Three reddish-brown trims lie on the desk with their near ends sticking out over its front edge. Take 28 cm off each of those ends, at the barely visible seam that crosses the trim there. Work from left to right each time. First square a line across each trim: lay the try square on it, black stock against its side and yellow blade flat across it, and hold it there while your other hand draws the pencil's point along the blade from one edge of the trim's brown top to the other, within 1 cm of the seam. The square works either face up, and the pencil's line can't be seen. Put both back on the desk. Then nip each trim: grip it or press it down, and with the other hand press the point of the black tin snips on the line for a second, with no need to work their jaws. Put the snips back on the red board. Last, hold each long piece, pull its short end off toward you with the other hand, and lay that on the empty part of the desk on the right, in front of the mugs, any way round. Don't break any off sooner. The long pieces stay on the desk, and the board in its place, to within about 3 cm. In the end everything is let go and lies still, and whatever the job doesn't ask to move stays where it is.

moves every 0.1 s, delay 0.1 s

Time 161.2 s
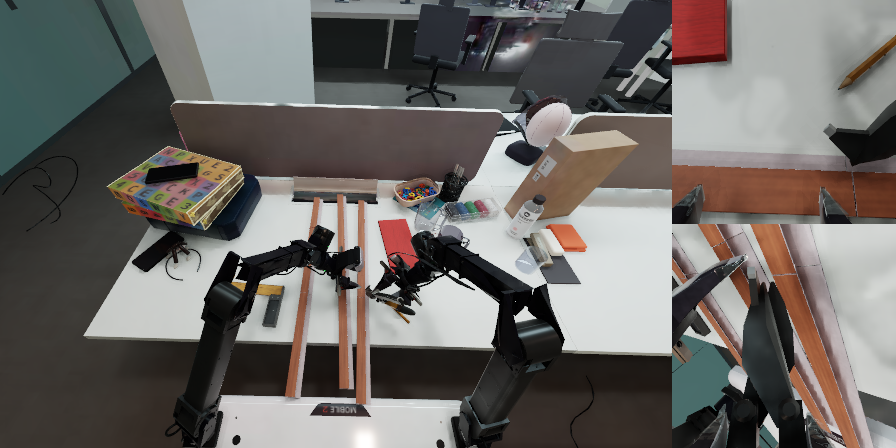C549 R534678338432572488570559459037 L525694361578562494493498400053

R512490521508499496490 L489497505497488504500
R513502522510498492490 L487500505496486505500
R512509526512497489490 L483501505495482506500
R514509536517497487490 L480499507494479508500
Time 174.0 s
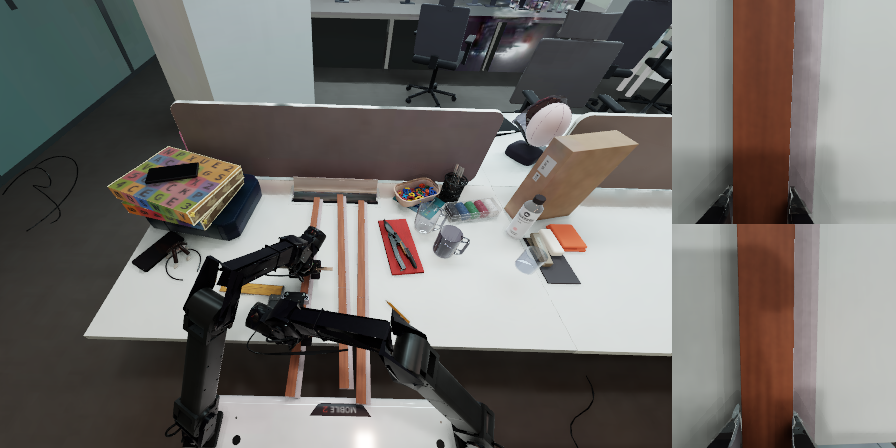C549 R478700320506595531600496494024 L480702370501596529600500494024

R501500501500500500487 L501501500500500499486
hold
hold
hold
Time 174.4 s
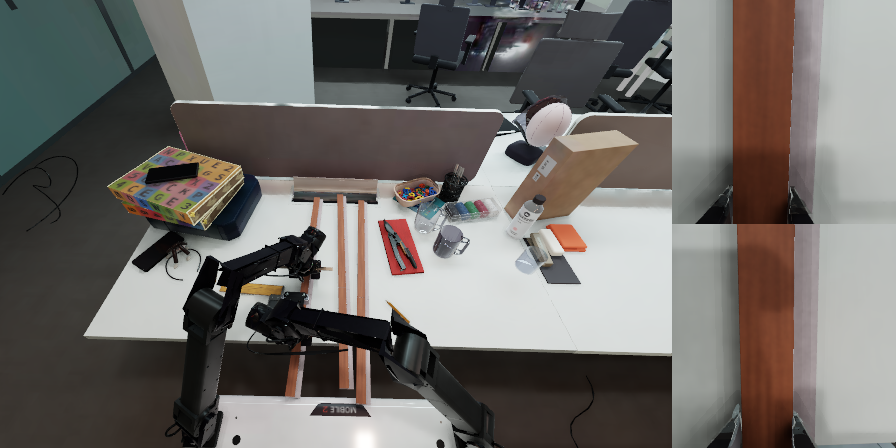C549 R478700320506595531600496494024 L480702370502596529600500494024

hold
R500500499 L501501502
R500499498 L501500503
R500499496 L501500505
R500499496 L501500506
R500494493 L501500505
R499490490 L500500504
R498489489 L500500504
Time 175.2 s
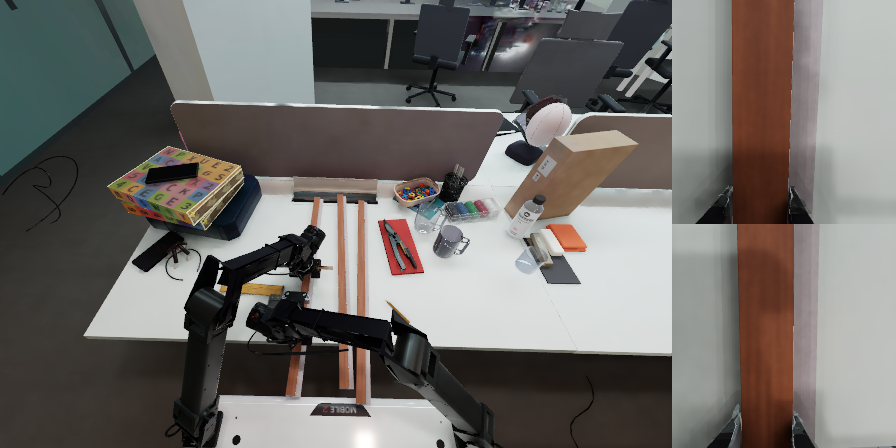C549 R479700321507594532600495493024 L480702371503596528600499494024

R497487489 L499500504
R496485488 L498500503
R496483487 L498501503
R495482486498498502490 L498501503
